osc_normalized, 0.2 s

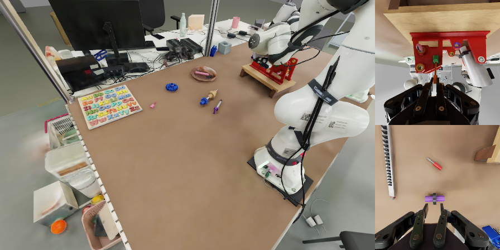R 680 -338 101, 23 0 -97, 4 100 1, 38. L 378 -18 252, -11 -92 -36, 99 -12 0, 12. Camera 4 1086 669, 47 -45 -76, -62 -78 7

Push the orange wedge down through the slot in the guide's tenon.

[0.000, 0.000, 0.000, 0.000, 0.000, 0.000, 0.14, -0.001, -0.002, -0.037, 0.000, 0.000, 0.000, 1.00]
